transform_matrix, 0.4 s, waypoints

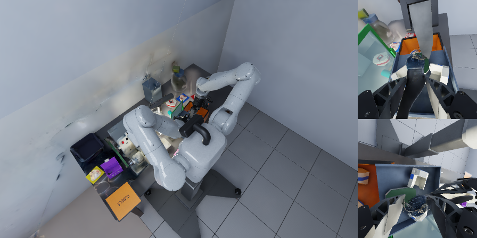R 256 -274 190, -10 51 -86, -16 84 52, 45. L 262 -205 184, 29 -67 -69, -96 -19 -21, 34. Camera -181 348 1260, 38 -41 -83, -72 -69 1
right matrix: -0.982 -0.159 -0.098 0.256 -0.187 0.840 0.509 -0.274 0.001 0.518 -0.855 0.190; gripper: 0.045
left matrix: -0.012 -0.958 0.286 0.262 -0.718 -0.191 -0.670 -0.205 0.696 -0.213 -0.686 0.184; gripper: 0.034

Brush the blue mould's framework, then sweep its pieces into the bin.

right matrix: -0.982 -0.159 -0.098 0.256 -0.187 0.840 0.510 -0.274 0.001 0.519 -0.855 0.189; gripper: 0.034
left matrix: -0.013 -0.961 0.277 0.271 -0.718 -0.184 -0.671 -0.203 0.696 -0.207 -0.688 0.188; gripper: 0.031
